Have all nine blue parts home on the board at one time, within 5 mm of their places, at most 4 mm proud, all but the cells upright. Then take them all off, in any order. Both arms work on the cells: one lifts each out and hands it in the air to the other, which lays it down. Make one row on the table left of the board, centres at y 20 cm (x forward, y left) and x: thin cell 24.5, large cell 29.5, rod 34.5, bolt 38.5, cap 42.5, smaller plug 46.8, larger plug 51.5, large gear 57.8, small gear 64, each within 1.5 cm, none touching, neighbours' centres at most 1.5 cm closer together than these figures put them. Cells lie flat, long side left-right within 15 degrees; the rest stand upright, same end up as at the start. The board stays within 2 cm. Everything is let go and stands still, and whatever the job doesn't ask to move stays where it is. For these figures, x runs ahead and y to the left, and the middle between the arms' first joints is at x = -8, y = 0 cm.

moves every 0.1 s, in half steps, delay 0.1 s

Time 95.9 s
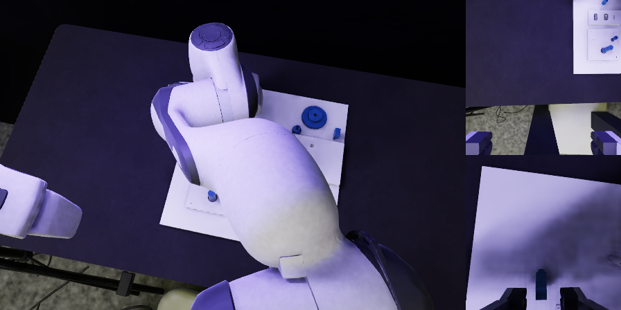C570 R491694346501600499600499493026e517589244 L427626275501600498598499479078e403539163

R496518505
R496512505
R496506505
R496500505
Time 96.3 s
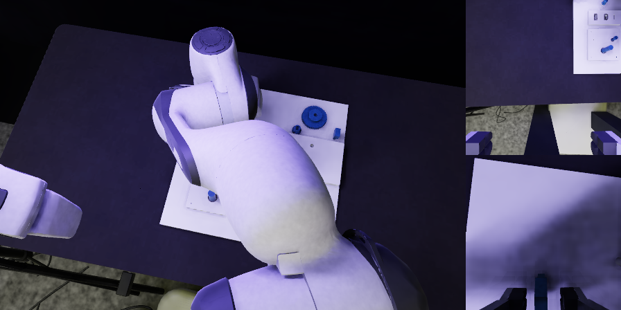C570 R491697346501600498600499493026e516591244 L427626275501600498598499479078e403539163

R496498505
R497498503
hold
hold
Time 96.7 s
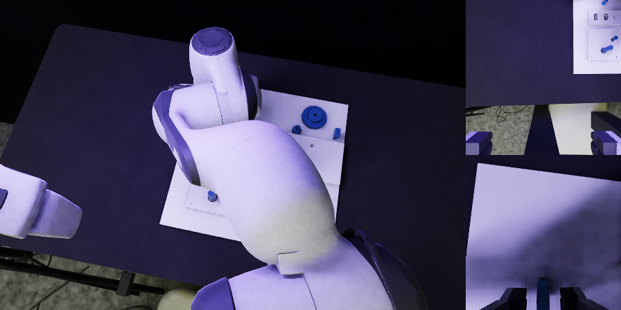C570 R491697347500600500600500493026e516591244 L427626275501600498598499479078e403539163

hold
hold
hold
R501502498500500500474
R501502498500500500474
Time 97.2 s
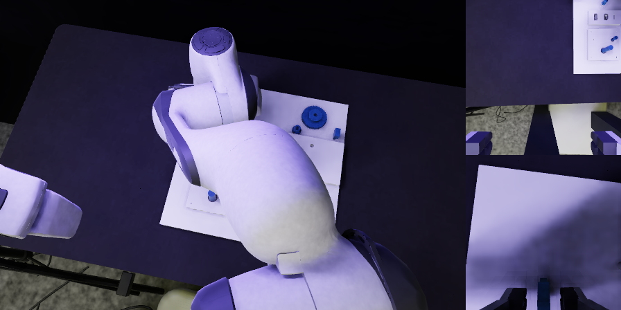C570 R491696347500600500600500493019e516591244 L427626275501600498598499479078e403539163

R501502498500500500488
R501502496500500500492
R501502496500500500492
R501502496500500500492
R501504496
R501506496
R501506496
R501506496
R501506496
R501506496
R501506496
R501506496
R501506496
R501506496
R501490496
R501476496
R499440483
R496402472498504499492
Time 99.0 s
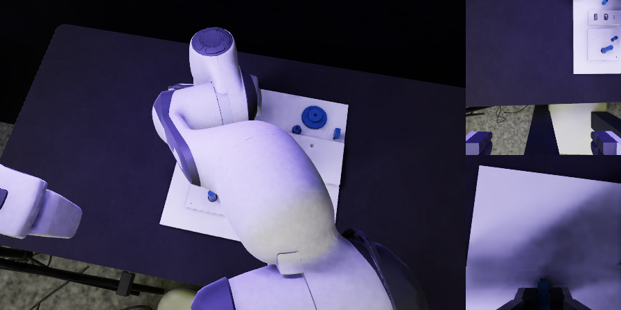C570 R491696348500600501600500493008e516590244 L427626275501600498598499479078e403539163

R491408441498510499492
R488426417498516499492
R487454402496520501492
R491474409496518501492
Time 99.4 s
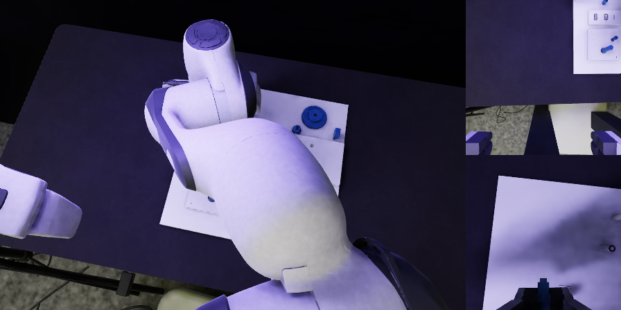C570 R489687343500600501600500491008e516581240 L427626275501600498598499479078e403539163

R495490423497516501492
R499498441497516501492
R500502454499514502492
R501500463499514502492
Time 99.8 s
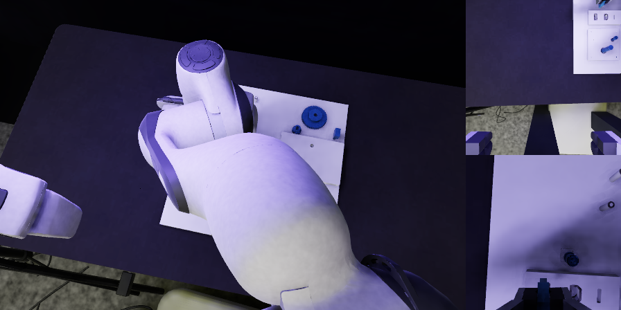C570 R488687333500600500599500486008e516573236 L427626275501600498598499479078e403539163

R499496470500512500492
R499492475500512500492
R502492482500510500492
R504494489500510500492
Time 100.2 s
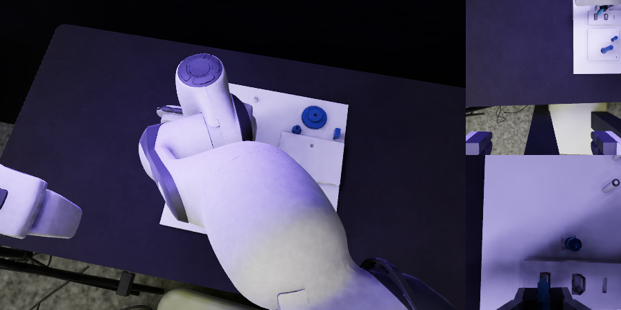C570 R487690329500600500599500484008e515572236 L427626275501600498598499479078e403539163

R505498491500508500492
R506494495500508500492
R505492497500508500492
R504490499500508500492
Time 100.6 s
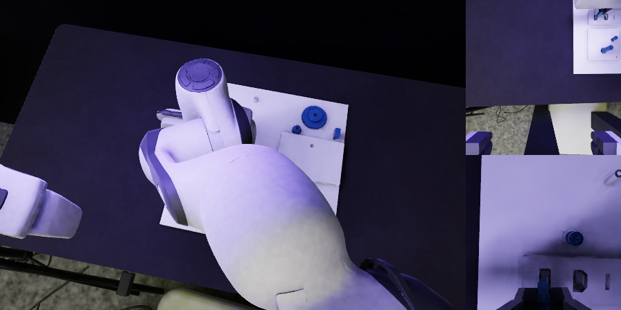C570 R487691328500600500599500483008e515572235 L427626275501600498598499479078e403539163

R504490499500508500492
R504490499500508500492
R503490499500506500492
R501490498
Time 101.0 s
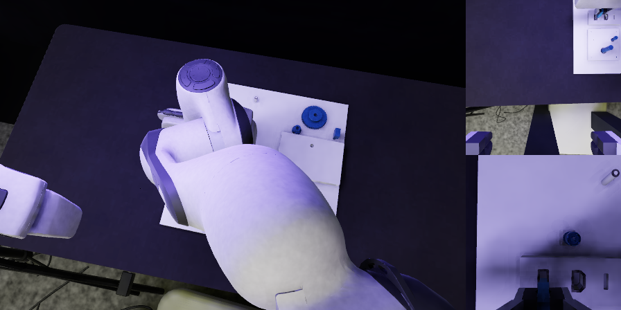C570 R487691328501600501598500482008e515572235 L427626275501600498598499479078e403539163

R499490497
R499494496
R499496496
R501500496
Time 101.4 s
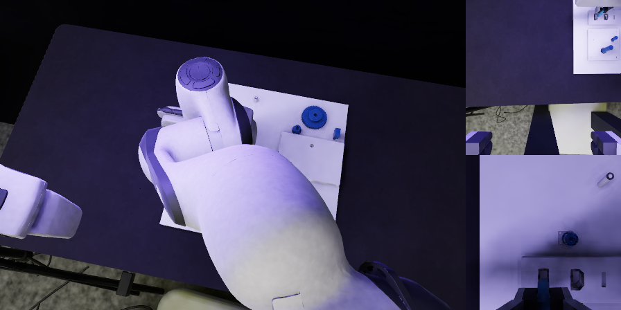C570 R487690328500600501598500480008e515571235 L427626275501600498598499479078e403539163

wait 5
R500506500
R500512500
R500518500
R499522502
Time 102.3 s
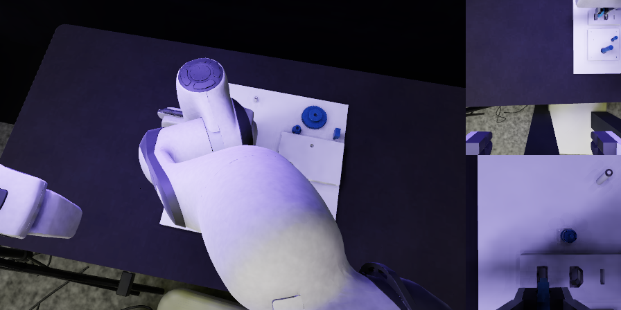C570 R488690327500600500598500480008e515571235 L427626275501600498598499479078e403539163

R499524504
R498524506
R498524508
R497524510
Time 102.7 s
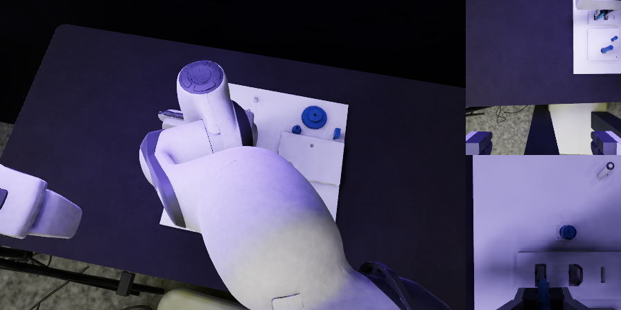C570 R488691326501600500598499480008e515571235 L427626275501600498598499479078e403539163

R497524510
R498522512
R498522514
R495520515
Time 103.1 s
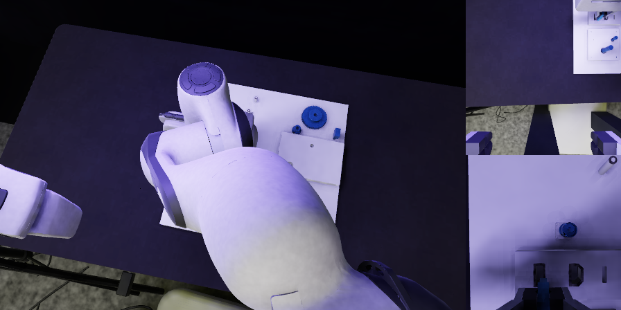C570 R488692326501600499598499480008e515572235 L427626275501600498598499479078e403539163

R494518519
R493518521
R493518521
R493520523
R493520523
R493518523
R493518523
R493516523
R494516519
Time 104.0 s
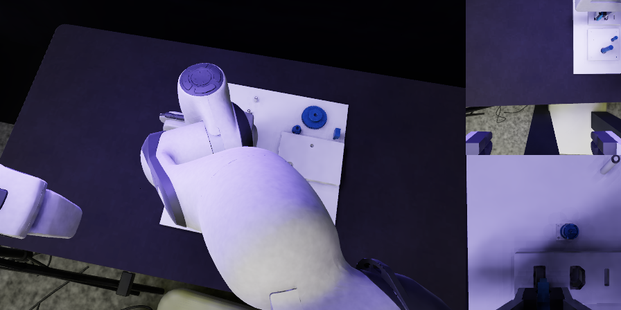C570 R488693327501600499598499480008e514573236 L427626275501600498598499479078e403539163

R496512513
R498508508
R499504502
hold
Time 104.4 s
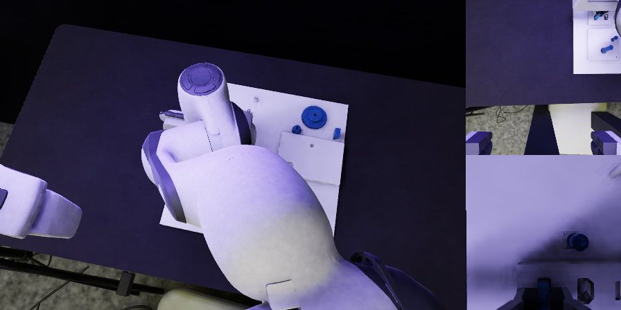C570 R487696328500600500598500480008e514575237 L427626275501600498598499479078e403539163

R499494502
R499494502
R499494502
R499494502
R499494502
R499494502
R499494502
R499494502
R499494502
R499494502
R499494502
R500498500
R501504496
R501506496
R502510494
R503516490
R503516490
R503516490
R503516490
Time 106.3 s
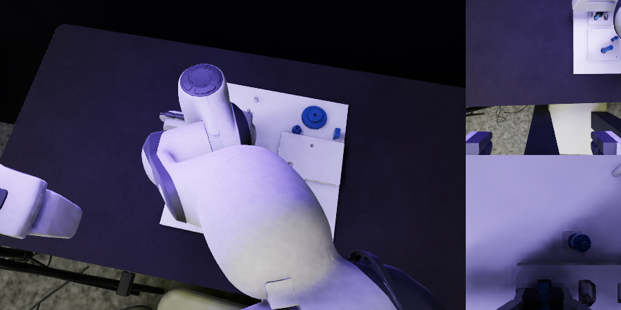C570 R487696328500600500598500480008e514575237 L427626275501600498598499479078e403539163

R503516490
R503516490
R503516490
R503516490
R503516490
R503516490
R504516489
R504516487
R505516485
R505516485
R505516485
R505516485
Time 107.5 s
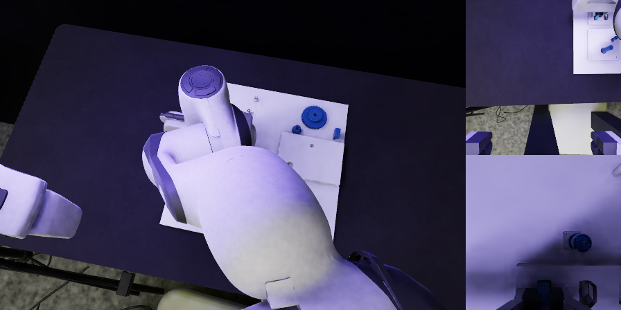C570 R487696328500600501598500480008e514575237 L427626275501600498598499479078e403539163

R505516485
R505514485
R505512485
R505510485
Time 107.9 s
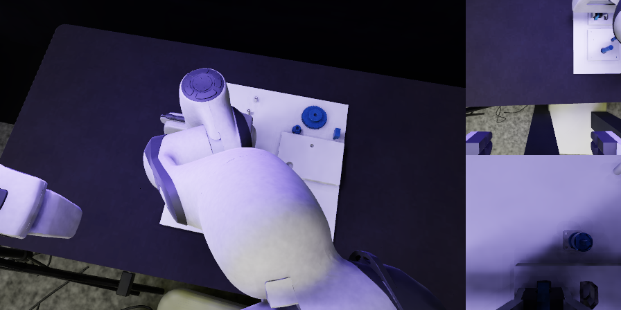C570 R487697328500600502598501480008e514575237 L427626275501600498598499479078e403539163

R505510485
R505510485
R502504492
R500498500
R500498500496500499516
R500498500496500499516
R500498500496500499515
hold
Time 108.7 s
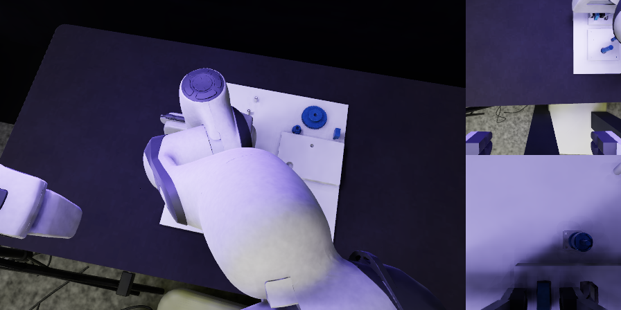C570 R487697328500600502598501480025e514575237 L427626275501600498598499479078e403539163

hold
hold
R499498504
hold
